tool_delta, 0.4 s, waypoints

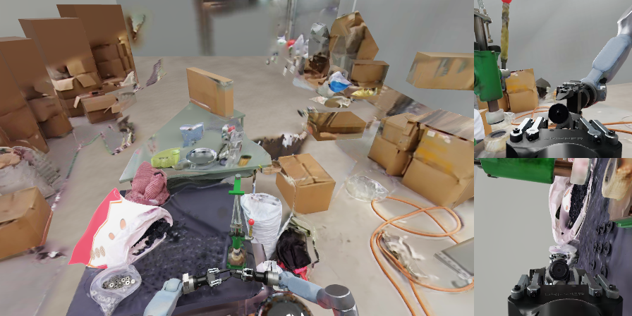R -27 1194 697, -99 -7 11, -5 99 16, 44. L -40 1194 695, 96 -1 27, 27 17 -95, 32. Camera 1282, 0 55 84, 100 0 0

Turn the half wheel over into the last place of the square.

R506497450500500500501 L500497470494463500489
